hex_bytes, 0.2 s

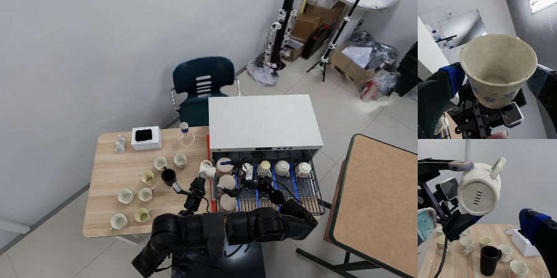R 25 922 360, -94 -32 12, 16 -12 98, 84. L -39 905 365, 36 -41 83, 7 -88 -47, 63. Camera 1263, -2 87 49, 100 2 0

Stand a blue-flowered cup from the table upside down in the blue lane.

7FE8098DB7FB8017FD10C800800800800800800C17
